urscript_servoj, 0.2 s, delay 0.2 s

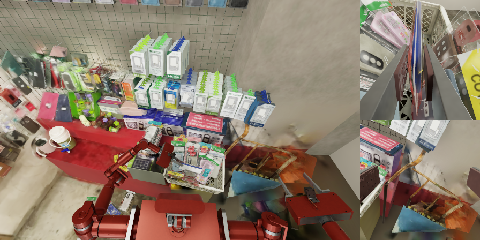R joints 144 32 -51 -109 126 98 19, 182 -487 548, 93 -2 -37, 10 -95 29, 94. L joints 21 86 -35 -70 -103 71 42, 395 -11 198, -22 -84 -50, -98 17 14, 13. Camera -79 6 1198, 66 1 -75, 3 -100 2
servoj([2.5080, 0.5672, -0.8824, -1.9109, 2.2076, 1.7169, 0.3399]) # right
rq_move(0) # right
servoj([0.3750, 1.4940, -0.6035, -1.2245, -1.7968, 1.2355, 0.7389]) # left
rq_move(219) # left

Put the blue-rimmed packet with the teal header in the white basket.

servoj([0.4400, 1.4857, -0.5890, -1.2174, -1.7782, 1.2098, 0.7931]) # left
rq_move(255) # left
